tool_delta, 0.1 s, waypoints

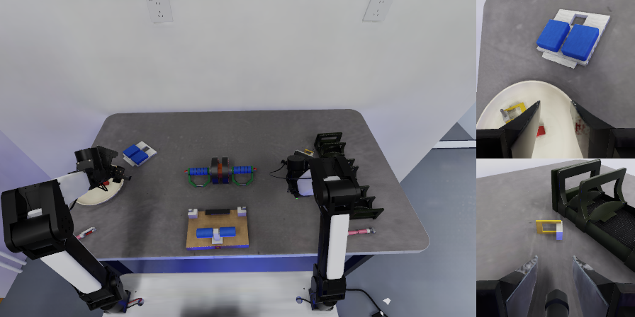R 286 779 631, 45 41 79, 86 3 -51, 34. L -484 726 555, -16 70 69, 93 34 -14, 31. Camera 815, 0 76 64, 100 0 0

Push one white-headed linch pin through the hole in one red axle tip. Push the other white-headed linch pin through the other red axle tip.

R506503517505499501501 L495487505510498494499
